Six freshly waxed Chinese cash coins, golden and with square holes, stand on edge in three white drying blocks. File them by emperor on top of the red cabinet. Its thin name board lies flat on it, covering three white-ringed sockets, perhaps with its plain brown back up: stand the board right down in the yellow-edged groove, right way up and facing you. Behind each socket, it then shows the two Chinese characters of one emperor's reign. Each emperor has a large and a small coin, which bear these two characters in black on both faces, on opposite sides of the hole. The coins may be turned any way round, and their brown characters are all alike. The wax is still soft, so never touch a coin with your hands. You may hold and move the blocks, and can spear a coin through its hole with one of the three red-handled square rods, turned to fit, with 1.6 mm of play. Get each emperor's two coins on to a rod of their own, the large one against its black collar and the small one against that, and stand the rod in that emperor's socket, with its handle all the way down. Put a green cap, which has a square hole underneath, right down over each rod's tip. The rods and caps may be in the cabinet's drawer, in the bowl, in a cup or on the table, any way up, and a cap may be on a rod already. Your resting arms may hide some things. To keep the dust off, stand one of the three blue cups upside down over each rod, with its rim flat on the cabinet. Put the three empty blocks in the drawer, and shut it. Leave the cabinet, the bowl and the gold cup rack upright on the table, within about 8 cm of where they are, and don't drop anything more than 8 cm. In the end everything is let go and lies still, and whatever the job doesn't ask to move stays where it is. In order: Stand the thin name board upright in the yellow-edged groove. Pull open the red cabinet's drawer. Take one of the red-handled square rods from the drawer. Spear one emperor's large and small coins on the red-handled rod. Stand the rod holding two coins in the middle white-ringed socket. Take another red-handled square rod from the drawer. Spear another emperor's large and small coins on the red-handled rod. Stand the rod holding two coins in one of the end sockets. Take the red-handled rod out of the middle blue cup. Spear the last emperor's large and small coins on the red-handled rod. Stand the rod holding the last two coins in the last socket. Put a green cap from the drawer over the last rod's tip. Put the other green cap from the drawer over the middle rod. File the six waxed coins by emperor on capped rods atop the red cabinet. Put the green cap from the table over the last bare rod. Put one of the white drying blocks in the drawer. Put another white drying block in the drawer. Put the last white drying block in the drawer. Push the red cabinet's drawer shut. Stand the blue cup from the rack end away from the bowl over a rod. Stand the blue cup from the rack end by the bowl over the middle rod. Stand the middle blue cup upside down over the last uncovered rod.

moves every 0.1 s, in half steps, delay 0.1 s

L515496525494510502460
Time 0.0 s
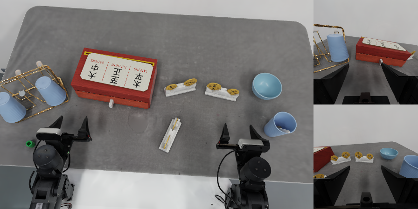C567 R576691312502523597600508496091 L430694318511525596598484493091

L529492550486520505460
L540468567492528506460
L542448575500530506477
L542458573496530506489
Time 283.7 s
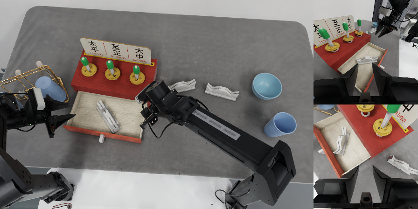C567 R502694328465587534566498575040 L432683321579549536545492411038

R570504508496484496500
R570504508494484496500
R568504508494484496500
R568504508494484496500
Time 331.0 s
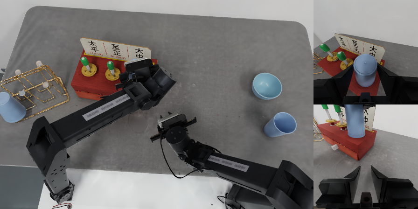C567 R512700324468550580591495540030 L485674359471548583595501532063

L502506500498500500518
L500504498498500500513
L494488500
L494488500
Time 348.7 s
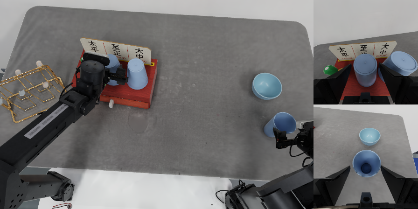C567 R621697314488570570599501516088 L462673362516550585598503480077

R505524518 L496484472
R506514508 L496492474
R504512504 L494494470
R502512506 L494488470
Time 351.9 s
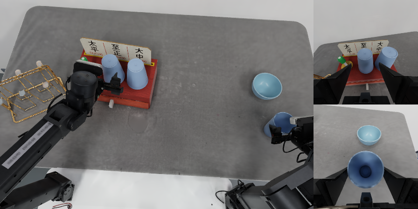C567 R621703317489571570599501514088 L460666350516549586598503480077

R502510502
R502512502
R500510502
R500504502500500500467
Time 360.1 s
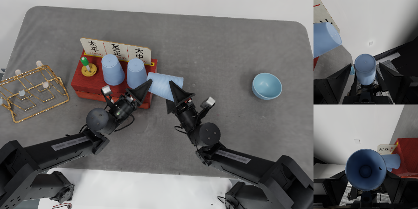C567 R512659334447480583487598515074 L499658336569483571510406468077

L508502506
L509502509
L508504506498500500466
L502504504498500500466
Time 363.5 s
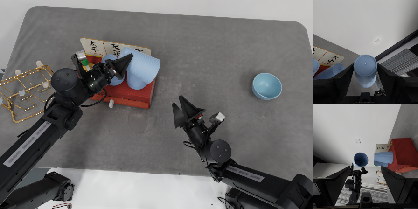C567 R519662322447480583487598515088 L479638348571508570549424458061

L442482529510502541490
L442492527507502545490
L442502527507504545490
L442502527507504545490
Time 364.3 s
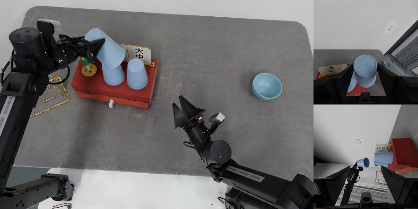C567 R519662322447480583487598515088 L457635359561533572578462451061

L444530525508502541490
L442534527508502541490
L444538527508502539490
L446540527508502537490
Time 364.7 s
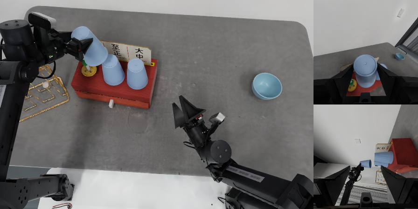C567 R519662322447480583487598515088 L444641365551544574585488449061

L469526516505502522490
L479530511503502514490
L486534507503502510490
L486538507502500508490
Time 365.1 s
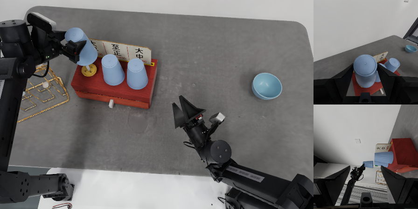C567 R519662322447480583487598515088 L440647367547547574585498447061

L492530506
L498524504
L500522502
L500518502
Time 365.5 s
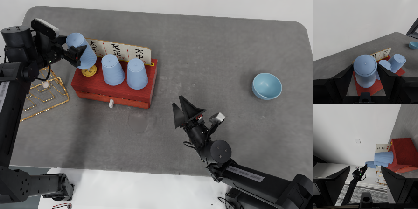C567 R519662322447480583487598515088 L439652367546548575585500448061

L500514500
L500514500
L500514500
L500514500
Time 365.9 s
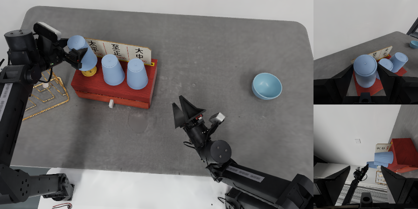C567 R519662322447480583487598515088 L439655367546548575585500448061

L500508500
hold
hold
hold
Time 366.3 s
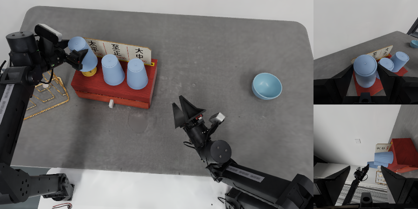C567 R519662322447480583487598515088 L439656367546548575585500448061

hold
L500518498
L498534498500500502490
L498544500
L498542500
L498540502
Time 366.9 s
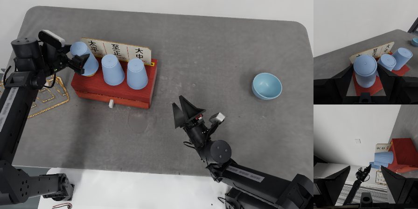C567 R519662322447480583487598515088 L439664367546549574585500447061

L500534502
L500526504
L500520504
L500520504
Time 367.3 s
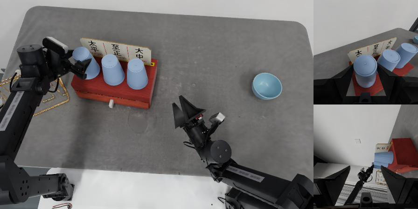C567 R519662322447480583487598515088 L439669367546548575585501448061

L500518502
L500520502
L500514502
L500516502
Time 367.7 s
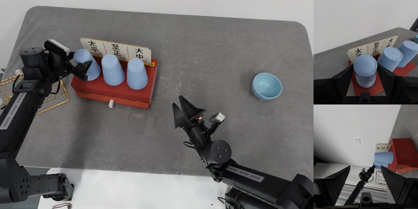C567 R519662322447480583487598515088 L439672367546548575585501448061

L500516502
L500516502
L500510502
L500506502
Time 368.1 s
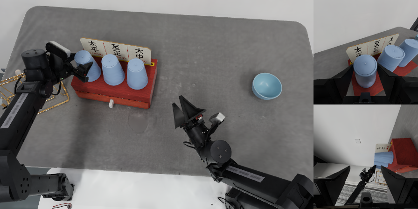C567 R519662322447480583487598515088 L439673367546548575585501448061

L500504500
L500504500
L500504500
L500504500
L500504500
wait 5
L500502498498500502518
L500502500498500502518
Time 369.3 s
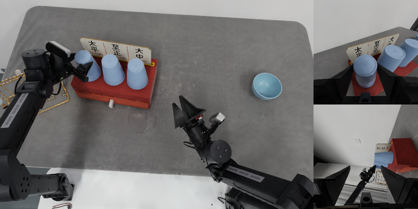C567 R519662322447480583487598515088 L439674367546548575585501447064

L500502500498500500513
L502492502
L502490502
L502490502
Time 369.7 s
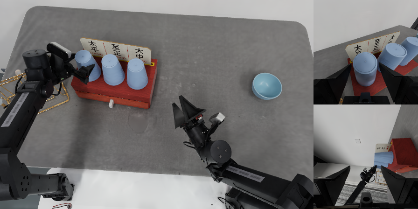C567 R519662322447480583487598515088 L439675367545549574585501448077

L502494500
L502496500
hold
L491488481
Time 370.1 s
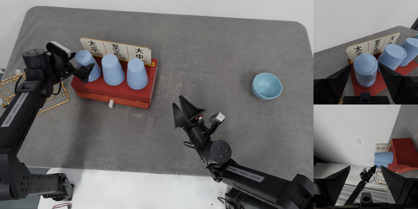C567 R519662322447480583487598515088 L439674367545549575585501447077

L480478465
L473478454
L473486452
L473480450
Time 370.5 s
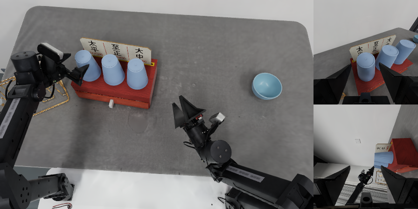C567 R519662322447480583487598515088 L434668360545547576585501448077

L473474448
L471460442
L470448440
L482468461
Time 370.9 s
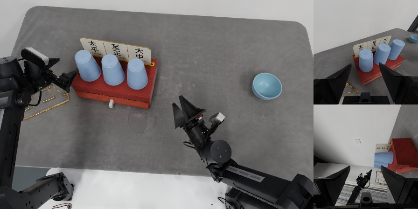C567 R519662322447480583487598515088 L427658350545547576586502448077

L497494482
L500510494
L500506496
L502504498
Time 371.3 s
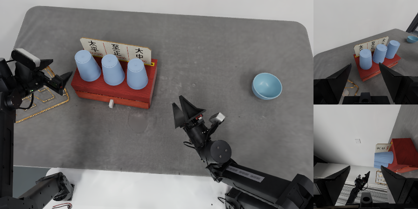C567 R519662322447480583487598515088 L427658348545548575585501448077

L502504498
L500504498
hold
hold
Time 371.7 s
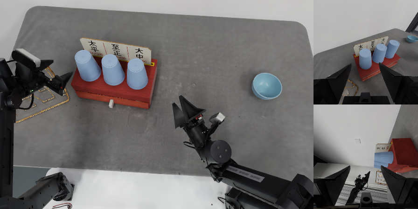C567 R519662322447480583487598515088 L427658348546548575585501447077

hold
hold
hold
hold
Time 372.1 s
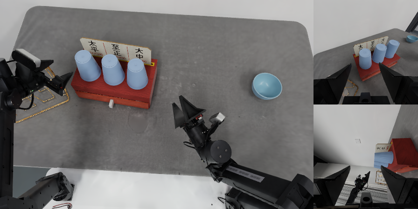C567 R519662322447480583487598515088 L427658348546548575585501447077

hold
hold
hold
hold
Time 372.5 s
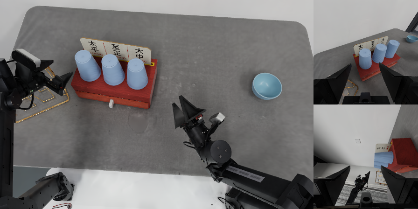C567 R519662322447480583487598515088 L427658348546548575585501447077

hold
hold
hold
hold
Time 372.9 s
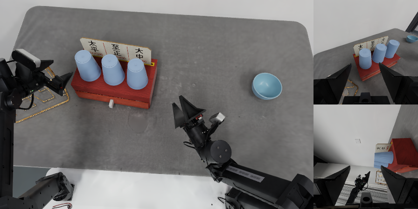C567 R519662322447480583487598515088 L427658348546548575585501447077

done
